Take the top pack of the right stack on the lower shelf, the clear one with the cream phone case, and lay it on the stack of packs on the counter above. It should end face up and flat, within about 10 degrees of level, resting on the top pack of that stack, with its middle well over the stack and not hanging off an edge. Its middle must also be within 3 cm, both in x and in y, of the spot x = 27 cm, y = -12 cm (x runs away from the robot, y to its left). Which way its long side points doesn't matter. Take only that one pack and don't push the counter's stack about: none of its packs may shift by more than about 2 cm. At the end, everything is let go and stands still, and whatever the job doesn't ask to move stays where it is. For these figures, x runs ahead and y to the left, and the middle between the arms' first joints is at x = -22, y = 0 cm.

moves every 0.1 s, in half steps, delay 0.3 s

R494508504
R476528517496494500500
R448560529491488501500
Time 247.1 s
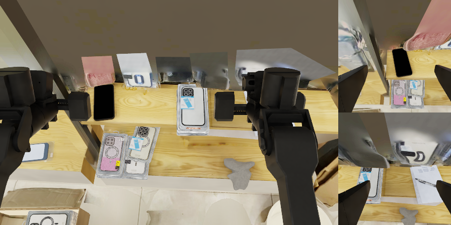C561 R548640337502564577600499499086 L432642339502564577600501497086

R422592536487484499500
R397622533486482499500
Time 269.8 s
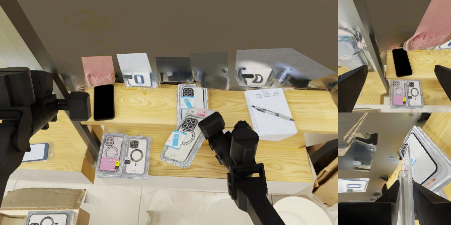C561 R527678342468536588537590477010 L432642339502564577600501497086

R534528571510528513490
R531530559510524513490
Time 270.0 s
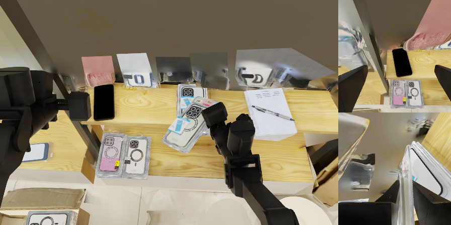C561 R530680349475533591532591476010 L432642339502564577600501497086

R528530545509522510490
R522522532508516507490
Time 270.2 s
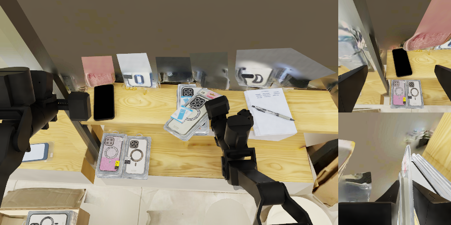C561 R533683357483529594526594476010 L432642339502564577600501497086

R512514520505510504490
R505506508
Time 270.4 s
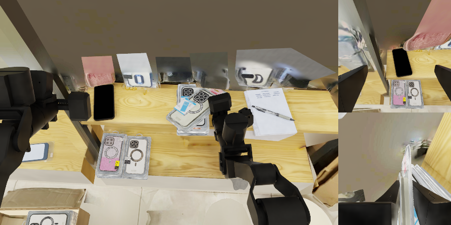C561 R537687364492524597519595478010 L432642339502564577600501497086

hold
hold
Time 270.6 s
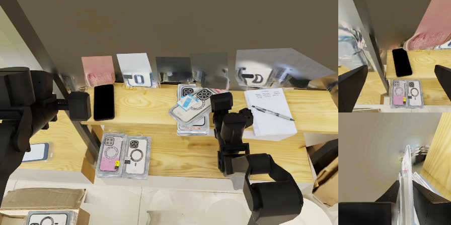C561 R538688365495523597518596478010 L432642339502564577600501497086

hold
hold
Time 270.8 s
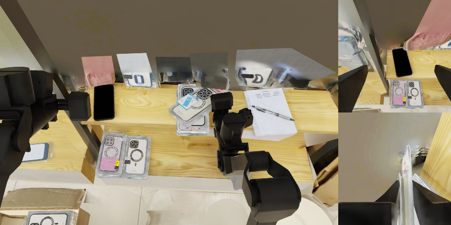C561 R539689366496522597517596479010 L432642339502564577600501497086

R497508501
R494516504
R495512502500500500540
R497504501499500502540
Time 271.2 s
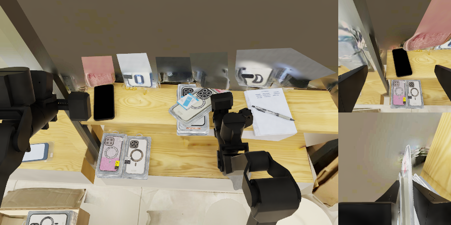C561 R539689366496522597517596479010 L432642339502564577600501497086

R500502500500500500540
R500500500500500500540
